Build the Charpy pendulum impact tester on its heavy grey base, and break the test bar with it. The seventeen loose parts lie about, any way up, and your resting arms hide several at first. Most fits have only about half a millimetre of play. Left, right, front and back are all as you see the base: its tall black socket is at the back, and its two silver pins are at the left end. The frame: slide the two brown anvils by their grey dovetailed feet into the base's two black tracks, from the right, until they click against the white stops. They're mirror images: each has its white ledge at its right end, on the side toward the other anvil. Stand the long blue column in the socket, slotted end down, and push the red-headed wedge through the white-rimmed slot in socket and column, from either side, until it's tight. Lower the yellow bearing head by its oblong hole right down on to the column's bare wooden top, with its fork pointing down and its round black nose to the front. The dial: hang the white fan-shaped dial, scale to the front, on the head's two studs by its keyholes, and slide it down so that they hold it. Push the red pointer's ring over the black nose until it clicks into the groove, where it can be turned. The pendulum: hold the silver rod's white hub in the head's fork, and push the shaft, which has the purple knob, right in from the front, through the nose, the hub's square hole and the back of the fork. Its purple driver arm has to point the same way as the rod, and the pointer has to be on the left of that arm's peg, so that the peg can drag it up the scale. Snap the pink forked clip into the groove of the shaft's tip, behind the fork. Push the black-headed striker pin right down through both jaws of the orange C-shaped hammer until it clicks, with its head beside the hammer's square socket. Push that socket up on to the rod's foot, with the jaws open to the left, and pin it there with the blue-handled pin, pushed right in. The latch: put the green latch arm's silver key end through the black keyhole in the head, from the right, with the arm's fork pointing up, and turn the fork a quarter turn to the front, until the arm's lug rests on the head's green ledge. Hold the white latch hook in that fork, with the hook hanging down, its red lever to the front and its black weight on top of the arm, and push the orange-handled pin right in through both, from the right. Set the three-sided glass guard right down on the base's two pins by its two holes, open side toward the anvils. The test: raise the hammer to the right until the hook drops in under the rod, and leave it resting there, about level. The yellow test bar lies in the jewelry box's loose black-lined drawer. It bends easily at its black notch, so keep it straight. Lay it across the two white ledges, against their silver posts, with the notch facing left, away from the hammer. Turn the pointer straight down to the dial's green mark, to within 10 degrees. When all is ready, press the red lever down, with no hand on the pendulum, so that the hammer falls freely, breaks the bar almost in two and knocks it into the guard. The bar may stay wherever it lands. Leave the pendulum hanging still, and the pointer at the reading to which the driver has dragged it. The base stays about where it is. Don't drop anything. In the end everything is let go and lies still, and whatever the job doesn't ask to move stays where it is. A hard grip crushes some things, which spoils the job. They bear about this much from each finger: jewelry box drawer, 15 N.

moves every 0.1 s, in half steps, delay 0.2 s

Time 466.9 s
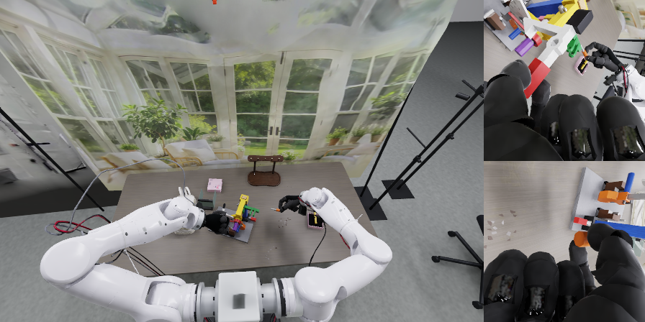C549 R543769394416539462494425434012e607704314 L469724355497591541598510485013e381646296

R497464484482502507492 L544526496494508500491e527502554
R495466486482502507492 L544528496494508498491
R491462473471502508492 L556532499494508496491
R493470484480502507492 L544528496494508498491
R487472483482502507492 L544528498494508498491
